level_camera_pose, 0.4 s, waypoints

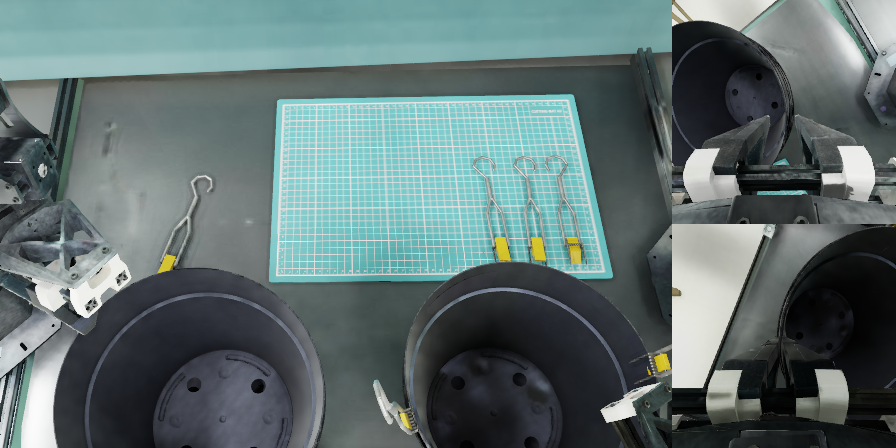R 216 574 29, -41 91 -2, -40 -16 90, 1. L -241 511 175, 2 93 -36, -85 21 49, 27. Camera 767, -2 89 45, 100 2 0
R554644257459591498460484590001 L440628294502593464415521549027

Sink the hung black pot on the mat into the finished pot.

R554644257459591498460483590028 L440628294502593464415521549028
